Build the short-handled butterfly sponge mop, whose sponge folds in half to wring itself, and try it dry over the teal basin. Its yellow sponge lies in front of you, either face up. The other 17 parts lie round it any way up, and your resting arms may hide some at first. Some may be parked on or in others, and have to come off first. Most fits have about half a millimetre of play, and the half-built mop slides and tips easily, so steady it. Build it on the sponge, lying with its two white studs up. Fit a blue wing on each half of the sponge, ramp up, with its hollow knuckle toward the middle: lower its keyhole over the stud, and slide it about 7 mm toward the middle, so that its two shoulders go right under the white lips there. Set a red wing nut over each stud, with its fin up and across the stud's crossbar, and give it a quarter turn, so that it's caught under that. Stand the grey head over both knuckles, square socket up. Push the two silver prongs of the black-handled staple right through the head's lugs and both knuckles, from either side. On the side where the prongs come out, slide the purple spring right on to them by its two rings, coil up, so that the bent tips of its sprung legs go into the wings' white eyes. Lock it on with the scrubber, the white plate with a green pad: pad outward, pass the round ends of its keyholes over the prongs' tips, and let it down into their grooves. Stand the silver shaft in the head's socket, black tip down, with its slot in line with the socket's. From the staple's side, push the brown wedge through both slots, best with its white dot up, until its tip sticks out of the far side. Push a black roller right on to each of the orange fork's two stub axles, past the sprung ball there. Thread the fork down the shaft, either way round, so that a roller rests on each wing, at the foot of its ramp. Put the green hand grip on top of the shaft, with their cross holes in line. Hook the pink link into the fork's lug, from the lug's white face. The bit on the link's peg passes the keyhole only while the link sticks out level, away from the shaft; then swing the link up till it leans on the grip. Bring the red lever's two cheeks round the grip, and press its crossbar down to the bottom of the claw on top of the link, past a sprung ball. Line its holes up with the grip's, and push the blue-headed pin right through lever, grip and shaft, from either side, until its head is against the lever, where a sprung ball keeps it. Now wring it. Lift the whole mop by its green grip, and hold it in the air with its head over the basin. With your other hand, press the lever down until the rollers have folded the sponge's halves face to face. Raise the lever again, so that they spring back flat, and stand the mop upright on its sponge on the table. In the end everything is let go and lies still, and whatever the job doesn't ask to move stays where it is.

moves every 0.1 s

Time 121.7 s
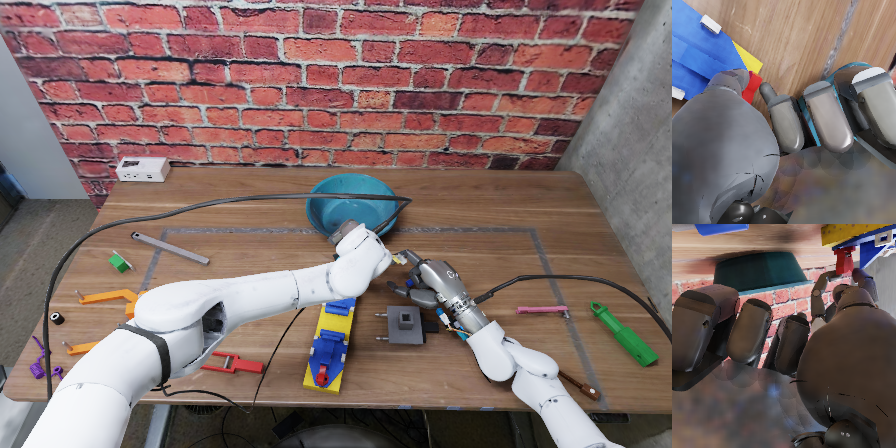C549 R532703391416539538483547413024e590660275 L503710399451587500511506599015e445629319

R480487487502493492461 L505472500499499499500
R467485477504488488491 L503467502496488488483
R459488470505485485500 L499470503494478478483
R455497467505483484500 L493480503492471472500
